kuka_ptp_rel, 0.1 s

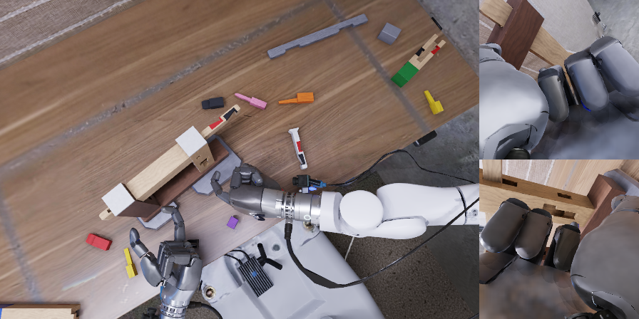R joints -22 -61 -82 -121 -124 -7 13, 501 -52 84, 84 -7 -54, -26 -92 -28, 54, tips -26 -132 239, -25 -194 239, -4 -138 138, 19 -142 130, 32 -145 124. L joints 74 19 5 -84 -153 53 11, 484 152 150, 86 8 51, 8 -100 3, 62, tips -56 133 232, -54 203 232, -18 138 131, 4 142 127, 22 145 123. Camera 386 2 768, 18 -11 -98, -54 -84 0

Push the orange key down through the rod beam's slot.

R: PTP_REL {A1 -1.10, A2 -0.74, A3 0.70, A4 -0.86, A5 4.62, A6 -3.01, A7 1.99}
R: GRIP(52.6)
L: GRIP(64.3)
